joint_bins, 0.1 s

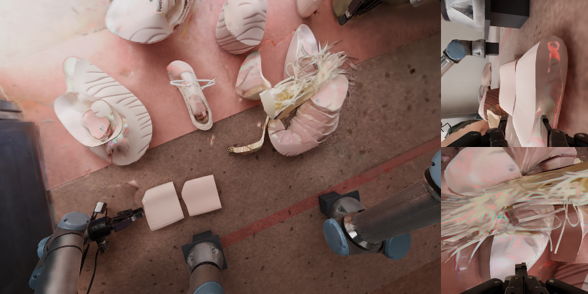R joints 74 -42 49 -80 -72 -20, 756 -324 239, -18 37 -91, 0 93 38, 0. L joints 136 -46 108 -84 -131 76, 259 539 63, -1 -96 -28, 0 28 -96, 42. Camera 547 210 795, -15 -9 -98, -25 -96 12

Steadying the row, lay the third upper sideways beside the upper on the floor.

128 128 128 128 128 128 0 126 113 133 124 131 119 123
